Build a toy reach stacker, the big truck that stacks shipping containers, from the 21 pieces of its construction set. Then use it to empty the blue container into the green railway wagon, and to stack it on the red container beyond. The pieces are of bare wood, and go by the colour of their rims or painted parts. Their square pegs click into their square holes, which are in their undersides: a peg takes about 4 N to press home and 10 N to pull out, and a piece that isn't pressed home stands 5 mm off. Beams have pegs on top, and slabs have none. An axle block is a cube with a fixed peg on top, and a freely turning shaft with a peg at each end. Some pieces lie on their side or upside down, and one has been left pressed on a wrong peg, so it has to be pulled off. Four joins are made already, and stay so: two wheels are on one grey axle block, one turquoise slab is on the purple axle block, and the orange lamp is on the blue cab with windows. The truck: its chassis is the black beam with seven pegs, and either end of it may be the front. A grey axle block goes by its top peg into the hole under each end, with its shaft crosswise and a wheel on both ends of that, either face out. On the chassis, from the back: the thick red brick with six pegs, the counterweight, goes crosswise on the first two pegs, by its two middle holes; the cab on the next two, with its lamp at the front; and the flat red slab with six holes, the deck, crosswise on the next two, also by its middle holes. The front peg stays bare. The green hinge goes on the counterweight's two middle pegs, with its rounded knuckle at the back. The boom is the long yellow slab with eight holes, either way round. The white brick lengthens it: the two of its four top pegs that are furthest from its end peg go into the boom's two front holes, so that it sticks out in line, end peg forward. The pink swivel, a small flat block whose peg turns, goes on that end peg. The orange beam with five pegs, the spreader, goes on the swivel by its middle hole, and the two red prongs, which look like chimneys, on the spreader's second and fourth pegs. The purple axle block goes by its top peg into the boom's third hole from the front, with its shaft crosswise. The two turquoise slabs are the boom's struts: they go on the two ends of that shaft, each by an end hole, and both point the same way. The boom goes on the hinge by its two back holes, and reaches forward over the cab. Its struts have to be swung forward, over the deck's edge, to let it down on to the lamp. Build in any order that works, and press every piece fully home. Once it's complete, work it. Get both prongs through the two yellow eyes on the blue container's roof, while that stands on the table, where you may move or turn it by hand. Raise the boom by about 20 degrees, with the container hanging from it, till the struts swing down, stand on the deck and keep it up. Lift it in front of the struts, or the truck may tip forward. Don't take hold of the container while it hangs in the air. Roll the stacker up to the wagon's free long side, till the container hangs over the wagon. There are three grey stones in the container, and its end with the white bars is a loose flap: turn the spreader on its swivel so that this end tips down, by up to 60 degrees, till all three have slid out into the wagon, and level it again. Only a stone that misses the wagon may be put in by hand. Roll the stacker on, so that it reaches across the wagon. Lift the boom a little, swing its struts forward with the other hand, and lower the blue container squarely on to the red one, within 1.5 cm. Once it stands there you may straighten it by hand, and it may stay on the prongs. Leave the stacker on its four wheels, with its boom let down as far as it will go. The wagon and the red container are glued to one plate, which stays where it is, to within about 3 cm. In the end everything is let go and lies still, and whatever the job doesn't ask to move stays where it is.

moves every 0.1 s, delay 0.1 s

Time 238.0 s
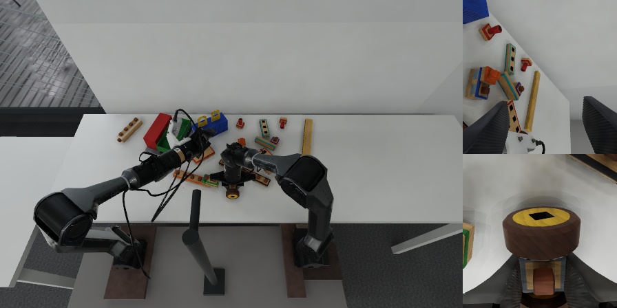C557 R502718350500600498600500502033 L485670376562532571536407510059

R503502502500500500518
hold
R499497499
R498497499
R498497499
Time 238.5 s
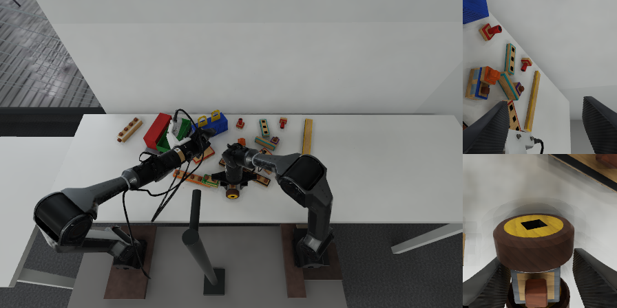C557 R504719351501600498600499502051 L485670376562532571536407510059

R497489498
R496481497
R497467497
R497458496
R498467496
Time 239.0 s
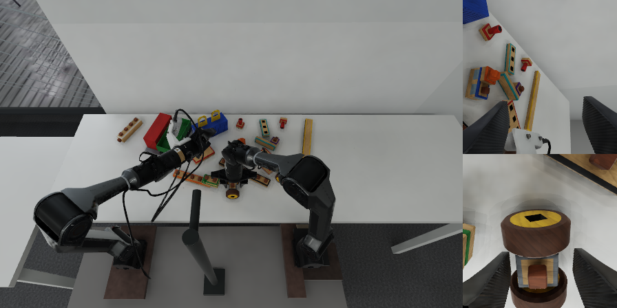C557 R503712351501600499600499502051 L485670376562532571536407510059

R511474499501500503500 L503508498499501506500
R523477502503500506500 L505517495499503512500
R526479503504500507500 L506518494499503513500
R528479505505500508500 L506517494499504514504
R529478506505500509500 L506516494500505515500
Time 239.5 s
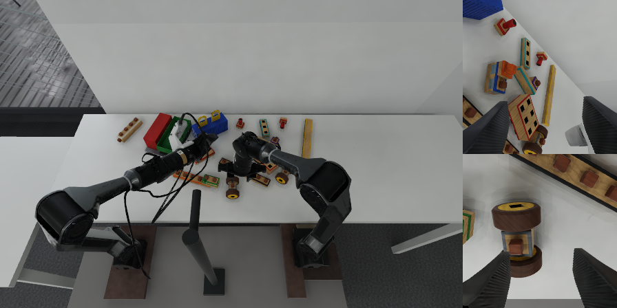C557 R512702352495600502600505502051 L486676373560542568549413510060

R525481506505500509500 L505514495500504513500
R526480507505500509500 L505515494500505515500
R527480507506499509500 L504516493500506516500
R524482507505499509500 L503514493500505514500
R525481508505499509500 L502515492500505515506
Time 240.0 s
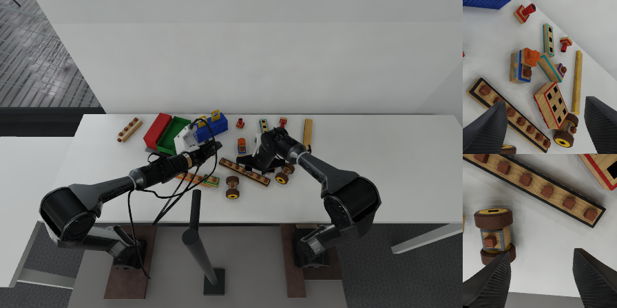C557 R525693355484598510599516503051 L488684370555554563566425507062

R526480508506500510500 L501516492500506516506
R524482507505500509500 L501514493500505515500
R512490503502499506500 L499516492501507517500
R501497502500499504500 L498518489500508520500
R496500501499500503500 L496520487500509522505
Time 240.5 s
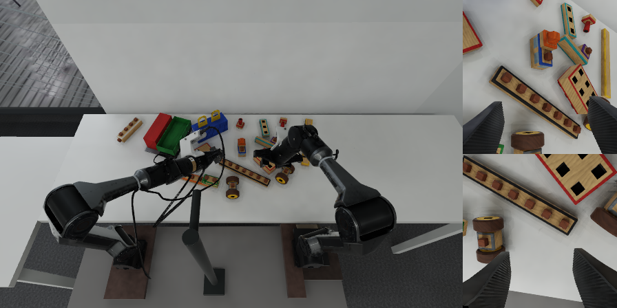C557 R534686357475596516597524506051 L488690365548565559580440500068

R495501501 L495520486500509523505
R495501501 L493519486499509523500
R495501501 L491518487499509523500
R496501501 L489517487500510524500
R497501502 L488517486500510524500
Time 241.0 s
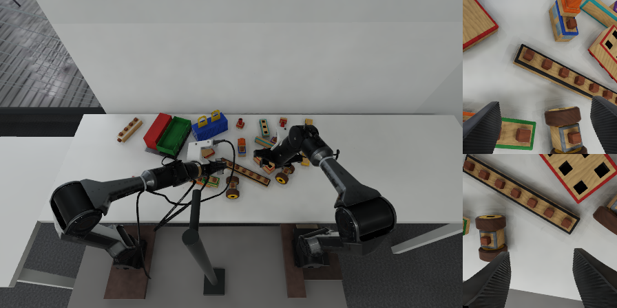C557 R533686357474595515596526505051 L486698359536578552593465488072

R498501502 L490512491500506517500
R499501502 L489510493500506516500
R499501502 L488509493500506516500
L487509493500506517500
L488507495500503514500
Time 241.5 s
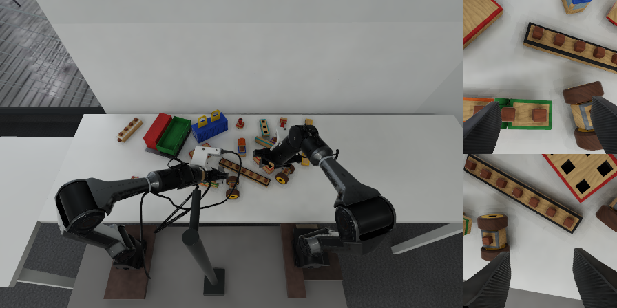C557 R532686357473595515596526505051 L484702355527584548596482478072

L487506496500503513500
L487505496500503513500
L486506495500504515500
L485506495500504515500
L486506496500503513500
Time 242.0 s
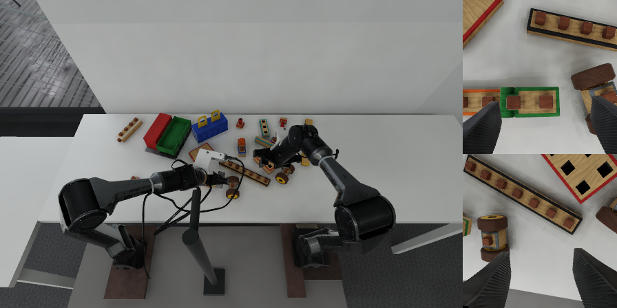C557 R532687357473595515596526505051 L483703352520587546596493472072

L487504499501502510500
L488503500501500508500
L488502501501500507500
L488502501500499507500
L488502501500499507500
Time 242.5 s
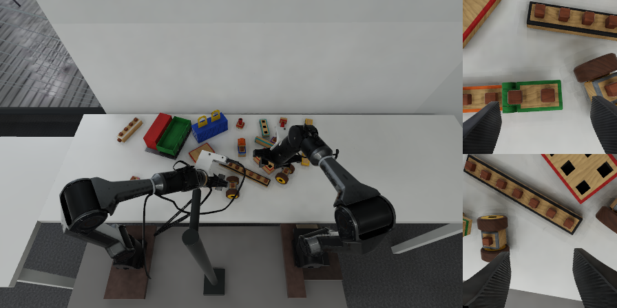C557 R532687357473595515596526505051 L483704351519587546595496470072

L488502502500499507500
L490502501501499506500
L494501501501500504500
L497501501
hold
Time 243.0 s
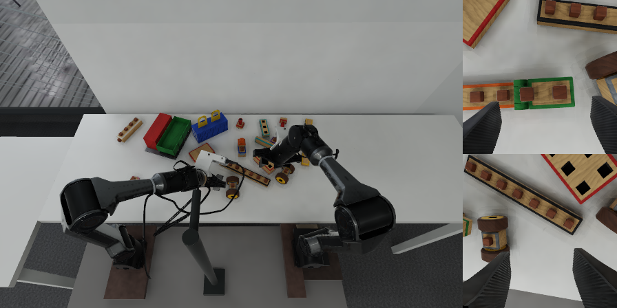C557 R532686357473595515596526505051 L480704352513588546595501470072

hold
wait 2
L503513507
L505526514
L506523513
L506522513
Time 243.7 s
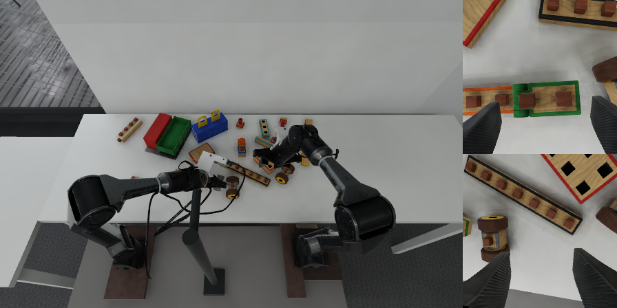C557 R532686357473595515596526505051 L480710355511588546595503470072

L505523514
L505519512
L504513509
L503505505
L502501503500500497500
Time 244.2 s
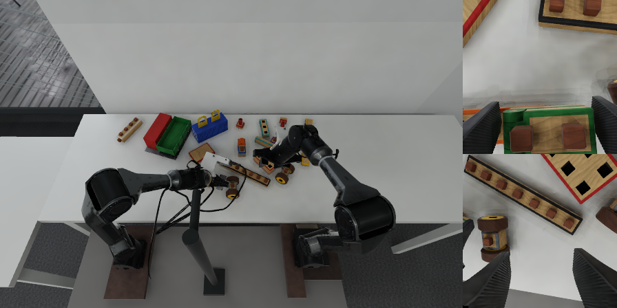C557 R532686357473595515596526505051 L482717358511588546595504469072

L502499501500499497500
L501498501
hold
hold
L501499500500500498460
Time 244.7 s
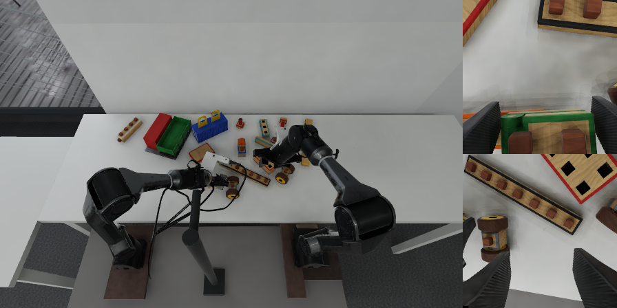C557 R532686357473595515596526505051 L482717359512588546595502470072

L500499500500500499460
L500499499500500499460
L500499499500500499460
L500499499500500499460
hold
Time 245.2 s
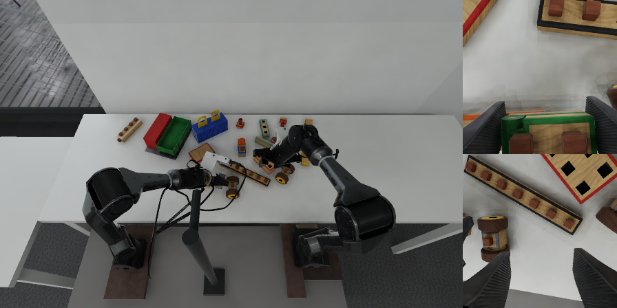C557 R532686357473595515596526505051 L482717359513588546595502470063

hold
L498488499500497500490
L497476498500494500490
L493477496499486500490
L491483494500481501490
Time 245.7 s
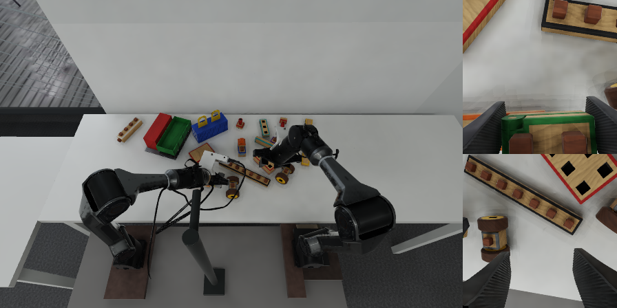C557 R532686357473595515596526505051 L481713358511588546597500476063

L489490493500478501490
L488494494500476501490
L487494495501476502490
L486494496501476503490
L485497495501476504490
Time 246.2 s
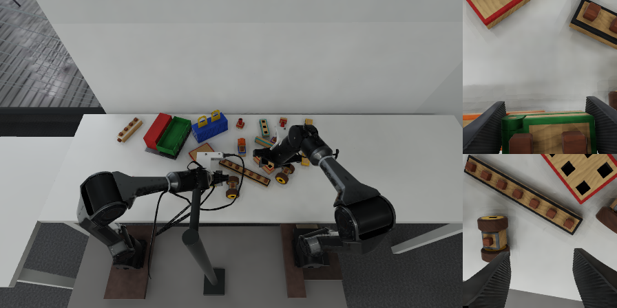C557 R532686357473595515596526505051 L479710355499588547600497508063

L484499495501476504490
L486506497501482505490
L488510499501488506490
L490511500500493506490
L490510501501496506490
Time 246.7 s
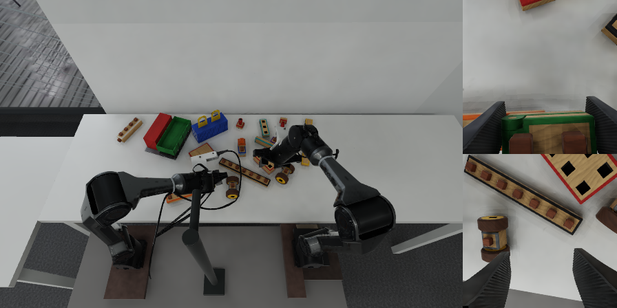C557 R532686357473595515596526505051 L476712353489589544595496531063

L490510501501497506490
L491508501501498507490
L492508501501499506490
L493509501501500506490
L493508501501500506490
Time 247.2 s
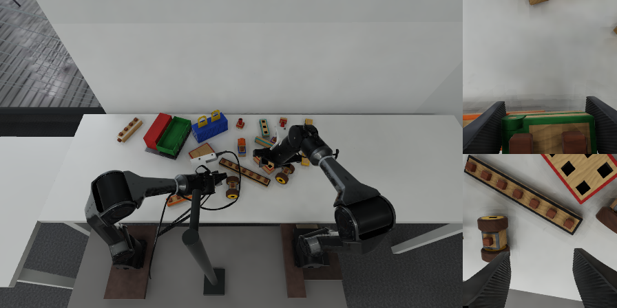C557 R532686357473595515596526505051 L476715353487589544594496535063

L493507500500501506490
L493506500500501506490
L493505500500501506490
L493505500500501506490
L492505500500501506490
L493505500500501506490
L493504501500500505490
L493503501500500504490
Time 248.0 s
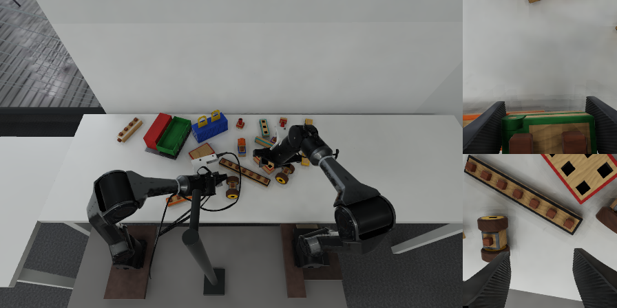C557 R532686357473595515596526505051 L476716353485588545594499534063

L494501501500500503490
L495500500
L496500500
L497499500
L497499500
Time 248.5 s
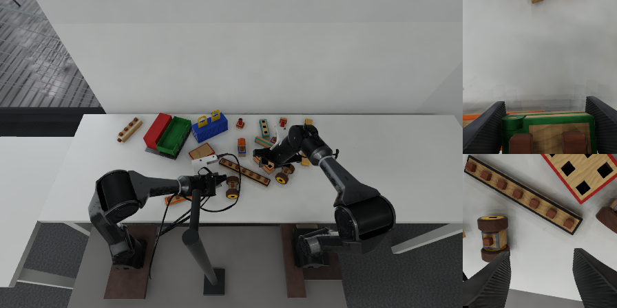C557 R532686357473595515596526505051 L475717353484588545594501533063

L498499500
hold
hold
hold
L500499500500499500521
L501499500500499500521
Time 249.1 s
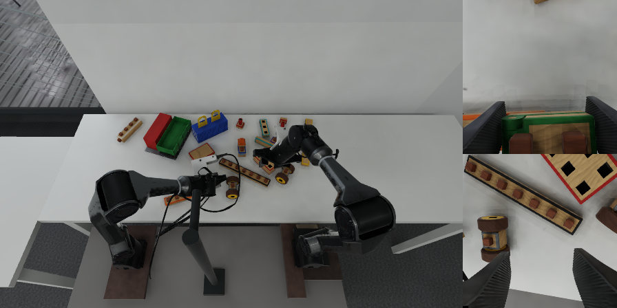C557 R532686357473595515596526505051 L474717353483588545594502533066

L501499500501499500517
hold
L502500500
hold
L502500500
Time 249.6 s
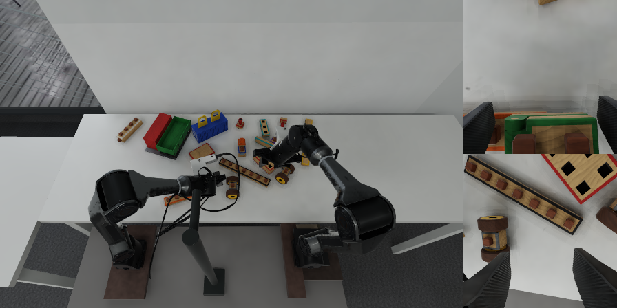C557 R532686357473595515596526505051 L474717353482588545594501535083

L503493496500502500500
L504486493
L505475487
L507466483
L503473488496494494500
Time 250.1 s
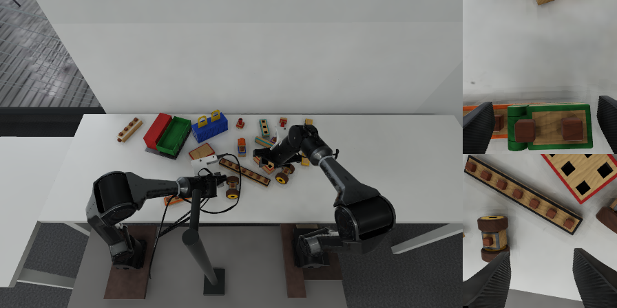C557 R532686357473595515596526505051 L475711350482587545594502534083

L498484494492489490500
L495493499490485487500
L494495502490484486500
L496495503490484486500
L499495504490484485500
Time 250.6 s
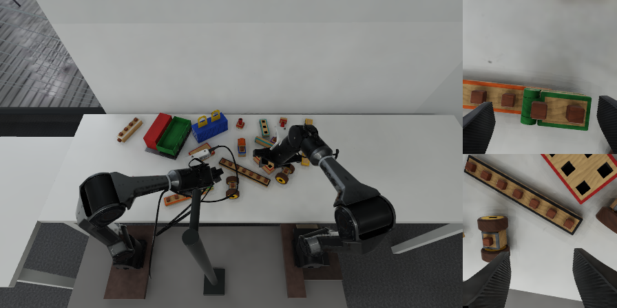C557 R532686357473595515596526505051 L472707348485594531585496553083

R487505498496507500500 L501495504490484484500
R474509496493515501500 L501494503490484483500
R465512495490520501500 L501494503491484482500
R464512496490522501500 L503494504491484482500
R464512497490523500500 L503494505492483482500
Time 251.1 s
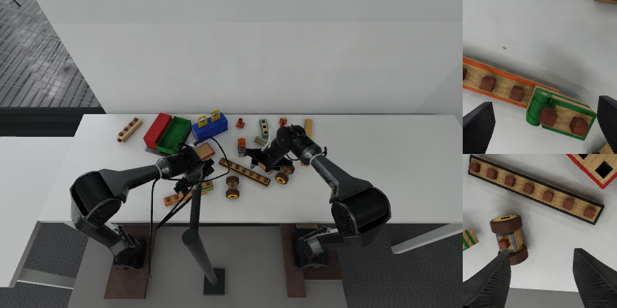C557 R522690355474596510595527484051 L469706349496599514568493573083

R464512497490523500500 L503494505491483482500
R464512496490523500500 L504494505491483482500
R465511496490522501500 L504494505491482482500
R465510496490522501500 L504494505492482482500
R464510496490522500500 L504494505492481482500
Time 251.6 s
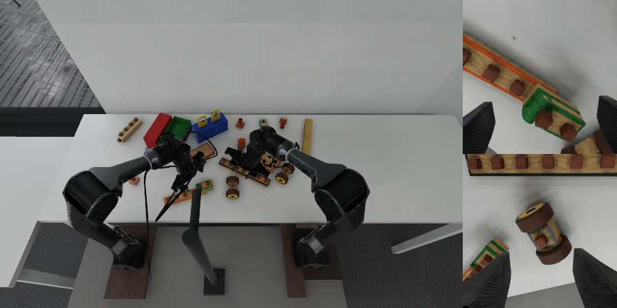C557 R506696354476597503584522450051 L467705351512599502548493588083

R464510495490522500500 L503495503492481482500
R464509494490523501500 L503496503492480482500
R465508493490523501500 L503496502492480482500
R463507493490523501500 L504495503492479482500
R463507493489522502500 L504495504493479482495
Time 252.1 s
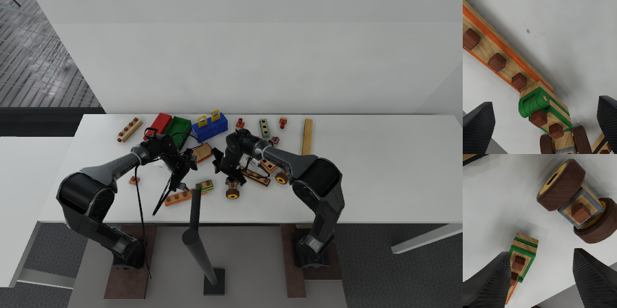C557 R490702352477597496563512423051 L465705352529596494524499597083

R463506493489522502500 L504496504493478482495
R464505492489522502500 L504497502494477483477
R467503492490520502500 L505498502496477485479
R477499492493515501500 L506497504498481488491
R489494494496508501500 L506501502501480490465
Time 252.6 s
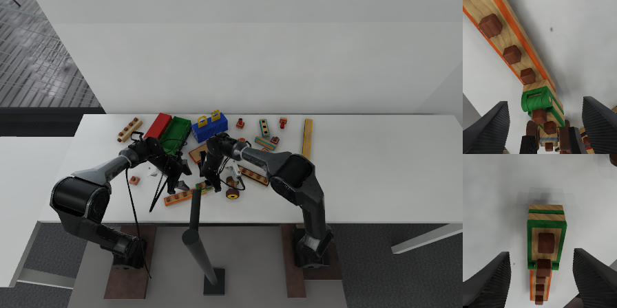C557 R474709351474596491538501407051 L463705350543590494501506600058

R497490496499503501500 L506505499502478492465
R501489497 L506505499502479493480
R502489497 L506504500502481494500
R502489497 L507503501503484495500
R502489498 L506503502503485496500
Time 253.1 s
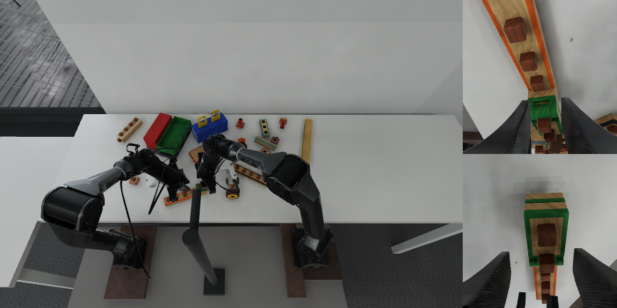C557 R473709350474596490535500406051 L462708346546589504484504599024

R502489498 L506503502503486496500
R502491498 L505503503503486496500
R501494498 L505503503503486496500
R502498498 L505502504502487496500
R502500499 L505500506502489496500
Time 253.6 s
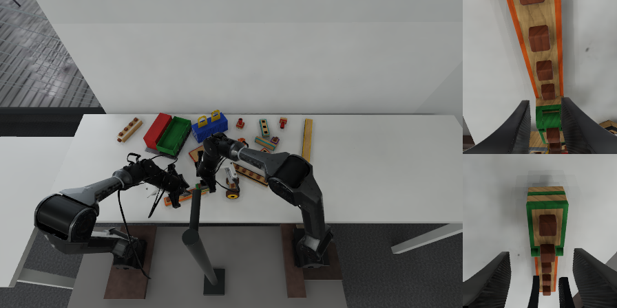C557 R473707350472596492535502406051 L462710344545589510475501597024

L504499508501491496500
L504498508501492496500
L504498508501493496500
L504498509501493496500
L504498509501493496500
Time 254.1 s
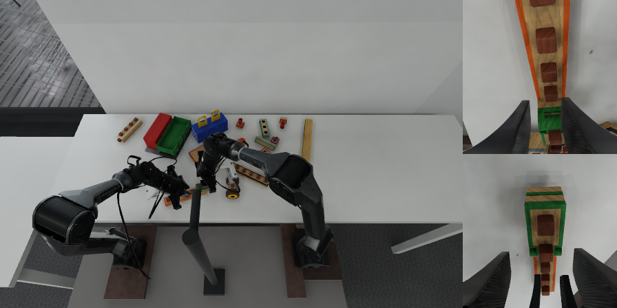C557 R473706350472596491535502406051 L463710344545588512473501596024

L503499507501494497500
L502500505501496498500
L501501502
hold
hold
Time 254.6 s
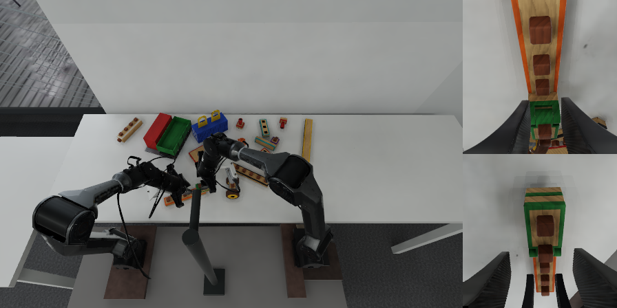C557 R473707350472596491535501406051 L464710346547587516467501594024

hold
hold
R498513497499500499500 L506512499
R496523496 L511521499
R495523497 L510520500
R493525498 L507514501
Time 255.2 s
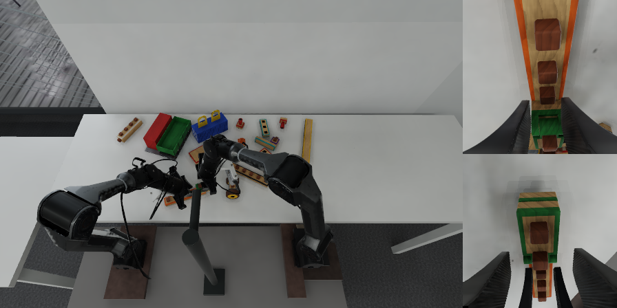C557 R474711349474596490535499406051 L466715345547587516468501595024

R493523499 L505510502
R494519500 L504507501
R495515500 L502504500
R495512500 L501501499
R496508501 L501500498
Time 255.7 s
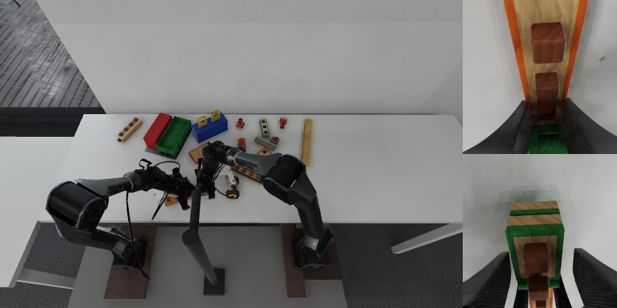C557 R472716348474596490535500406051 L467717347547587517467499594024

R497506501 L501500498
R498505501501499500460 L501500498499501500476
R498505501501499500460 L500500498499501500476
R498504501501500500464 L500500498499501500488
R499504499500499499470 L500500498499500500488
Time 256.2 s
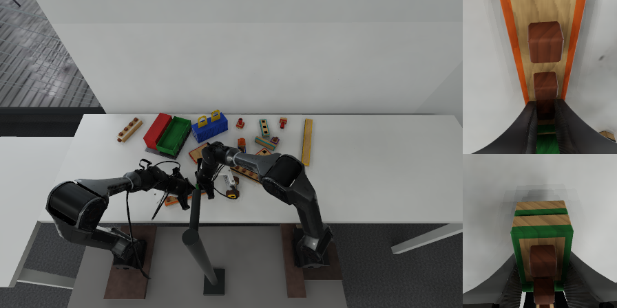C557 R471717349473596491534501406031 L467717347546587517467499594013

R500504498500499499471 L500500498499500500488
R500504498500499499471
R499504498 L500504498
R500503498 L500507498498501501490
R500503498 L500506498
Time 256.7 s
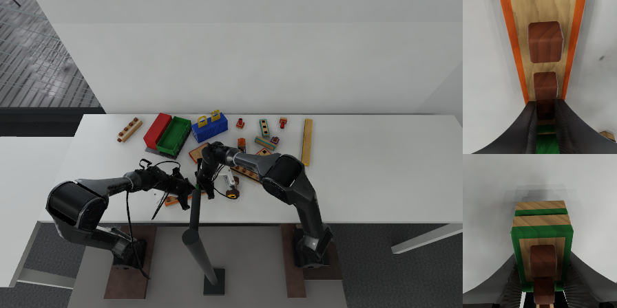C557 R471717349473596491535501406031 L467717347546587517467499594013

R500503499 L500509498
R500503499 L500512497
R500503498 L499512497
R500503499 L499513497497501502490
R500503499 L500515497497500502490
R500502499 L500514497497500502490
R500503499 L500514497497500503490
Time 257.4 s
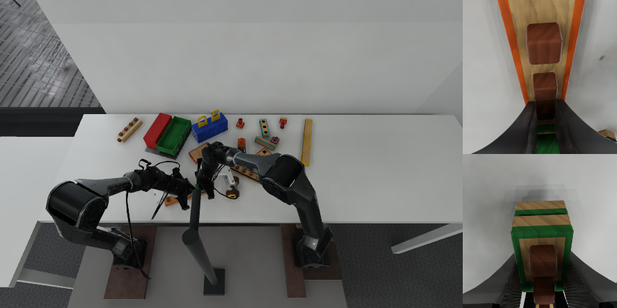C557 R471717349473596491535501406031 L467717347548586517468499595013

R500503499 L500514497497500503490
R500503499 L500514497497500502490
R500503499 L500514496497501503490
R500503499 L500514496497501503490
R500503499 L500514497497500503490
R500503499 L500514497497500503490
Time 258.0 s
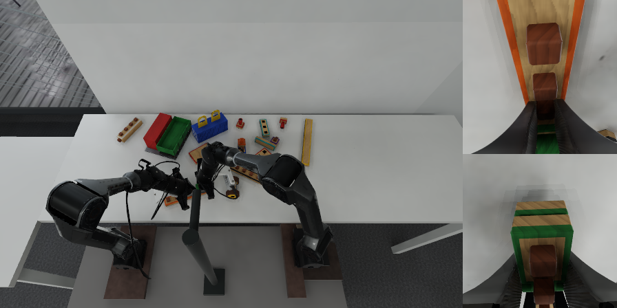C557 R471717349473596491535501406031 L467717347548586517468499595013

R500502499 L500514496497501503490
R500502499 L500514496497501503490
R500503499 L500514496497501503490
R500503499 L500514496497500503490
R500502499 L500514497497500503490
R499501499 L500514497497500503490
R498500499500500500490 L500514496497501503490
R497498500500500501490 L500514496497501503490
R497496500 L500514496497501503490
R496495501501501502490 L500514497497500503490
R495494501 L500514496497500503490
R495493500 L500514496497501503490
R494492500502501501490 L500514497497501503490
R493491501501501500490 L500514497497501503490
R493491502500501500490 L500514496497500503490
R495490503499500502490 L500514496497500503490
R496490504498501504490 L500514496497500503490
R497489503500501505490 L500514497497501503490
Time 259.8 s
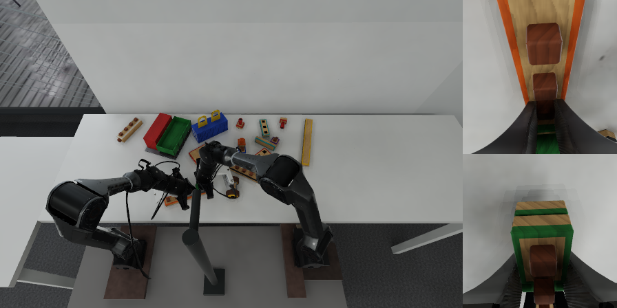C557 R471717349476597490535499406031 L467717347548586517468499595013

R499489502501501506490 L500514496497501503490
R498488500503501505490 L500514496497501503490
R497488499505501504490 L500514496497501503490
R496487498504501502490 L500514497497500503490
R494486498503501500490 L500514496497500503490
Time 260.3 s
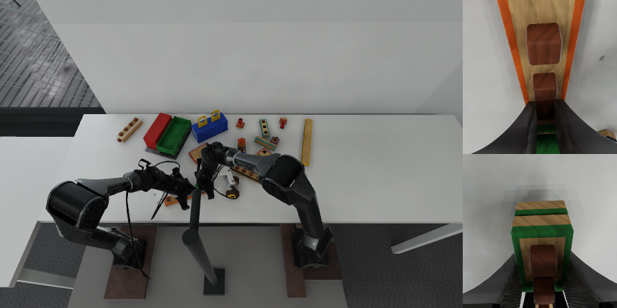C557 R471717349474596493535502406031 L467717347548586517468499595013

R493486499501501499490 L500514496497500503490
R492485501500501499490 L500514496497501503490
R493485503498501501490 L500514496497501503490
R494485504498501503490 L500514496497501503490
R496485503499501506490 L500514496497501503490
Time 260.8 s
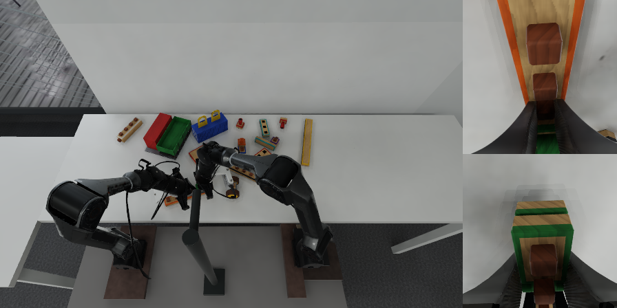C557 R472717349479597491535499406031 L467717347548586517468499595013

R497485503500501508490 L500514496497500503490
R497486502501501507490 L500514496497500503490
R497485500503501506490 L500514496497500503490
R496485500502501504490 L500514496497501503490
R495485500501501503490 L500514496497501503490
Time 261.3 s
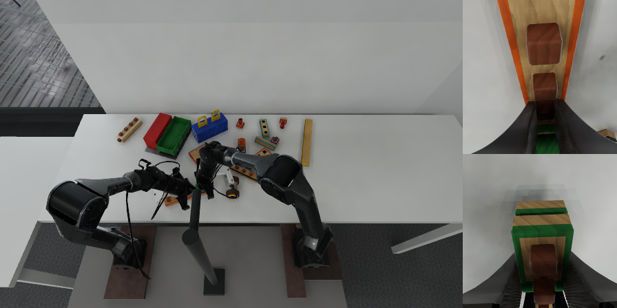C557 R472717349476597491536500407031 L467717347548586517468499595013

R495485500501501503490 L500514496497501503490
R494485501501502503490 L500514496497501503490
R494485501502501503490 L500514496497500503490
R494485501502501504490 L500514496497500503490
R494485501501501504490 L500514496497500503490
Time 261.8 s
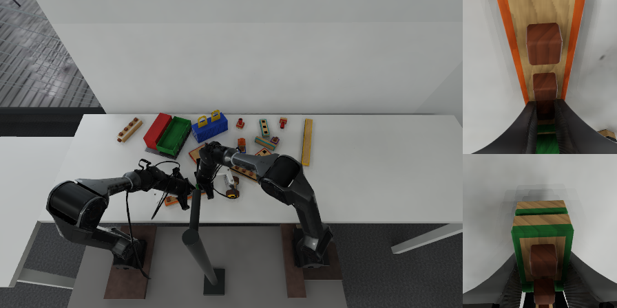C557 R472717349477597492535500406031 L467717347548586517468499595013

R494486501501501503490 L500514496497501503490
R495487501501501503490 L500514496497501503490
R495487501501501503490 L499514496497501503490
R494488501501501504490 L499514496497500503490
R495489501501500503490 L499514496497500503490
R495489501501500503490 L499514496497500503490
R495490500501500503490 L498514496497500503490
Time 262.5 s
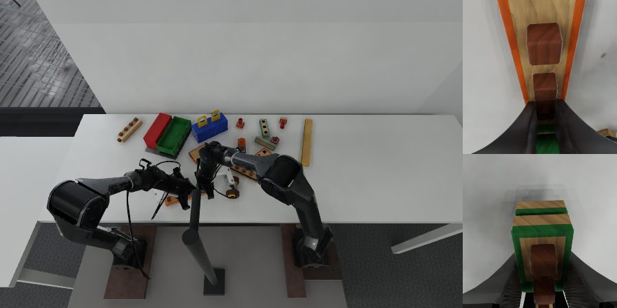C557 R472717349478597492535500406031 L468717347548586516468500595013

R495491501501500503490 L498514496497500503490
R495491501501500503490 L497514496497500503490
R496492500 L497514496497500503490
R496496500 L497514496497500503490
R505517502499500497490 L497514496497500503490
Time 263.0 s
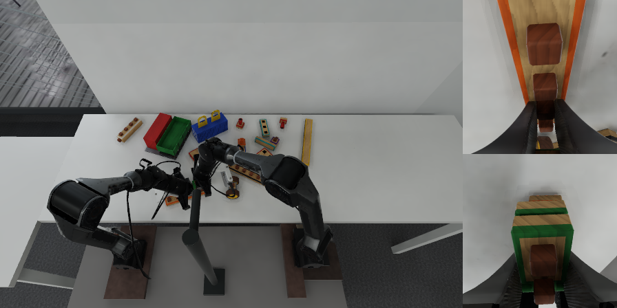C557 R468706348469595494535506406031 L468717347548586516469500595013

R509528503498501494490 L497514496497500503490
R509527502498501494490 L497514496497500503490
R508525502498501495490 L497514496497500503490
R507522501498500495490 L497514496497500503490
R505515500499500496490 L497514496497500503490
